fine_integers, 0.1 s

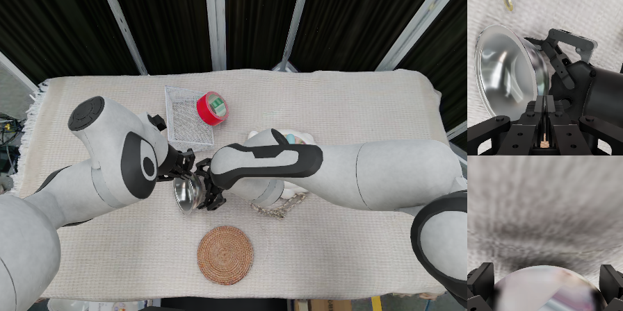R 432 144 19, -27 67 -69, -93 -37 0, 85. L 442 156 160, 4 -31 -95, 49 -82 29, 1. Camera 224 6 850, 38 4 -93, 9 -100 -1
43229,14447,1942,-21052,14290,8983,8471,44199,15600,15966,27304,7328,-604,122

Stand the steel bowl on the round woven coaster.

43239,14272,1766,-21089,14350,8936,8454,45075,16560,15594,26092,8725,-1953,0
